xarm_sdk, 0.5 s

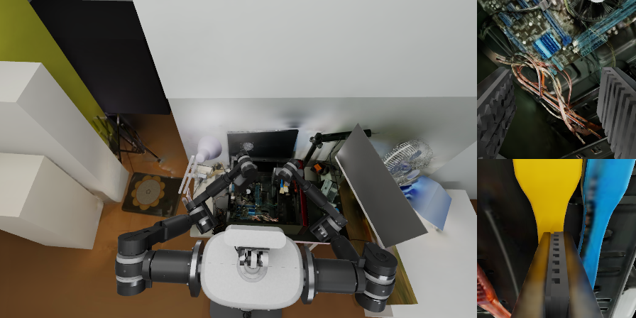R 553 -192 187, 21 0 -98, 2 100 0, 0. L 453 22 252, -8 -11 -99, 79 -61 0, 40. Camera -126 30 1492, 52 4 -85, 6 -100 -1
right.set_servo_cartesian([552.7, -191.8, 187.2, 179.8, 12.0, 178.7])
right.set_gripper_position(0)
left.set_servo_cartesian([453.2, 21.9, 252.2, 179.8, 7.8, 52.3])
left.set_gripper_position(428)

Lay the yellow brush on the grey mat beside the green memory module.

right.set_servo_cartesian([552.3, -198.9, 185.9, 180.1, 11.7, 178.9])
left.set_gripper_position(424)
